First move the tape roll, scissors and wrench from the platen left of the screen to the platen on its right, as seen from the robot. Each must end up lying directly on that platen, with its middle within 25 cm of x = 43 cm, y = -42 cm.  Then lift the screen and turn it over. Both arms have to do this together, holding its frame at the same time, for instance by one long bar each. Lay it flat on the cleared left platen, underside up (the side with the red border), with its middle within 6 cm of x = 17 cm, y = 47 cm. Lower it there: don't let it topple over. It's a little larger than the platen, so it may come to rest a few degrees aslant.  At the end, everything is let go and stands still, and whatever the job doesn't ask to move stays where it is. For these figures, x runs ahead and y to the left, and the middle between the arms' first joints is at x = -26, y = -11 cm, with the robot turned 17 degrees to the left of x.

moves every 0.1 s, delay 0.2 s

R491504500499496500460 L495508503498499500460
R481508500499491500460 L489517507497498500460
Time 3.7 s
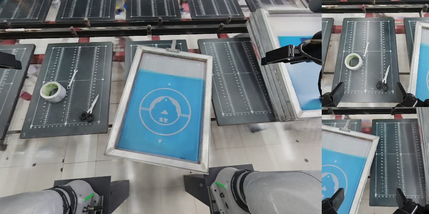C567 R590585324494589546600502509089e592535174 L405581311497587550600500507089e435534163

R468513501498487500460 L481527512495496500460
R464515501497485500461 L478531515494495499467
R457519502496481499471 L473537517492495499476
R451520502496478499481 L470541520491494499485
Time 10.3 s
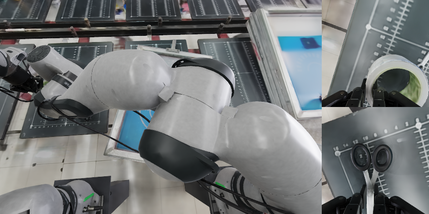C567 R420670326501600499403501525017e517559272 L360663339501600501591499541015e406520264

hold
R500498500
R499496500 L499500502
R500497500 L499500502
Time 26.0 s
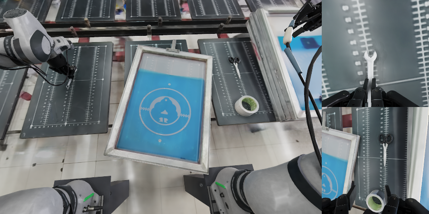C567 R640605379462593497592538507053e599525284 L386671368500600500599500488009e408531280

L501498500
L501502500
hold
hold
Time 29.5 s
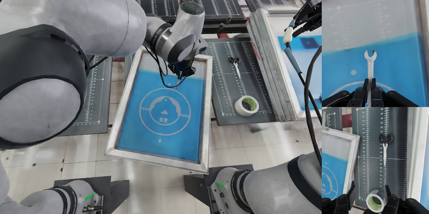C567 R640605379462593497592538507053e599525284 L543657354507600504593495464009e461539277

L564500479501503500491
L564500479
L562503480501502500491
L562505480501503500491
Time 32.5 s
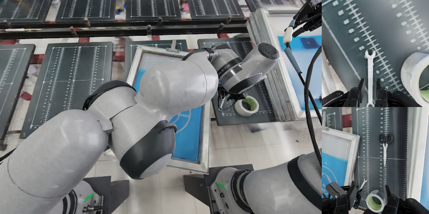C567 R639606378462592497592538507053e598523281 L593667336509599506590494456024e487570272

R479520471501503495500 L457478502499497501529
R474526464501503495500 L441490502499496501526
R472530462501504494500 L435497502499497500518
R463534459501504493500 L433502502499497500509
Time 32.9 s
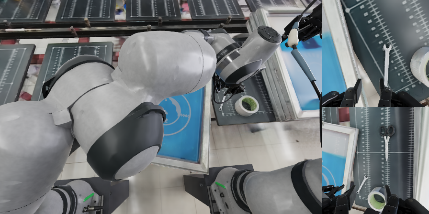C567 R631614367467595498594533504053e594516269 L576657338507600506592496461044e478552272

R457535458501504492500 L433502503499496500500
R452537461501505492500 L434500503499496501500
R451536464501505492500 L435499502499497501500
R449536468500504492500 L434499502499497500500
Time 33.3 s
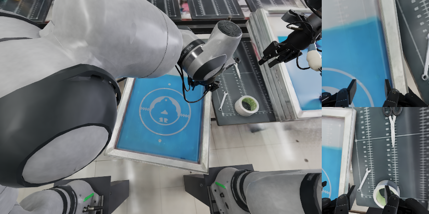C567 R614628350477597500597523497053e591509252 L548657340505600504594497466053e464535270

R447535472500504492500 L434499504499497500500
R445534476501504492500 L434500504499497500500
R445533477501505492500 L435500503499496501500
R449531479500504493500 L436500503499496500500
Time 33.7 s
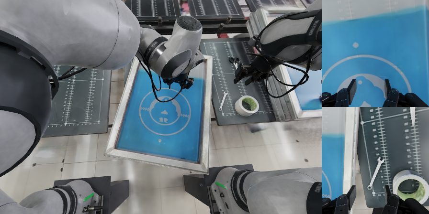C567 R592643338488599501599512491053e589507243 L519657343503600503596498472053e452525267

R454530482500503494500 L435499504499497500500
R467531488500503494500 L435499504499497500500
R475532491500503495500 L436500503499497501500
R488529496500502497500 L444500503500497501500
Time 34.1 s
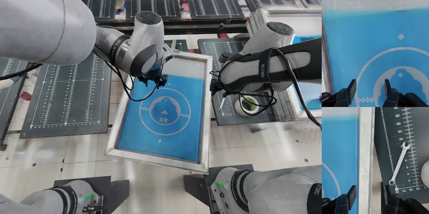C567 R571658330498600500599502485053e583508249 L487657345502600501598499479053e441519263

R495525499 L448501504500497500500
R500513500 L460509503499498500500
R499503500 L467516502499498500500
R498497500 L485522502
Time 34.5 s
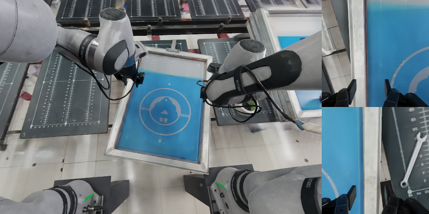C567 R569666329500600500599500484053e580510256 L467658346501600500599499483053e436517262

R499498499 L496524501
L502514501
L501504501
L500497502
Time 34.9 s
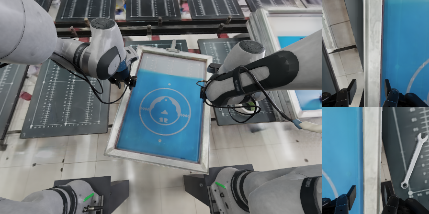C567 R569666329500600500599500484053e580510257 L464667346501600500599499484053e435519265

hold
hold
hold
R500510500 L500509500
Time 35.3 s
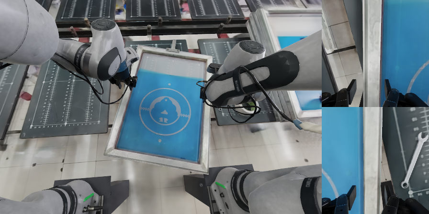C567 R569666329500600500599500484053e580510258 L464666347501600500599499484053e436520266

R500519500 L500519500
R500524501 L501523501
R499519502 L501519502
R499511502 L501509502
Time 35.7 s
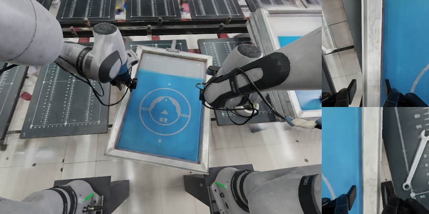C567 R569673328500600500599500484053e578512262 L463673346501600500599499484053e436522269

R500508501 L500506501
R501505502500500500460 L500504501500500500460
R500503502500500500460 L500503501500500500460
R499501501500500500460 L500501501501500500460
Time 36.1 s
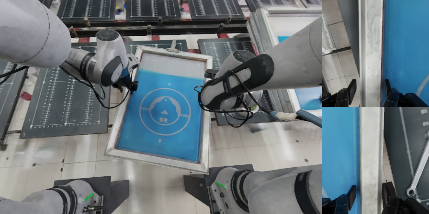C567 R569675329500600500599500484046e577513267 L463676346501600500599499484045e437524272

R500501500500500500460 L500500501501500500460
R499501500500500500465 L501500500500500500464
R499501500500500500465 L501500500500500500464
R499495500500500500465 L501494500500500500464
